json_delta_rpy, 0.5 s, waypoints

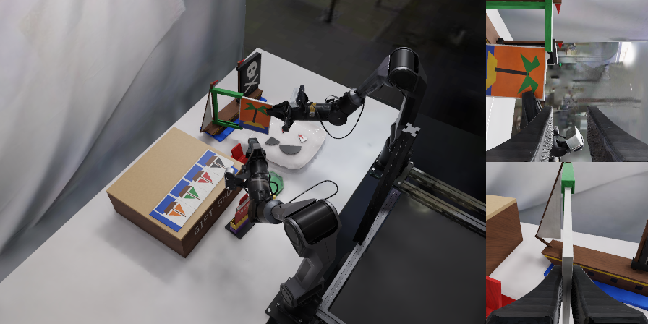R 395 -152 171, 92 32 -24, 33 -95 0, 6. L 318 63 250, 67 -75 0, 1 0 100, 26. Camera -109 693 1158, 36 -49 -79, -81 -59 0

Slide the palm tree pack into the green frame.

{"right": {"position": {"x": 5.9, "y": 1.9, "z": 3.0}, "rotation": {"roll": -1.3, "pitch": 3.3, "yaw": 0.1}, "grip": 0.00}, "left": {"position": {"x": 0.0, "y": 0.1, "z": 0.0}, "grip": 0.27}}
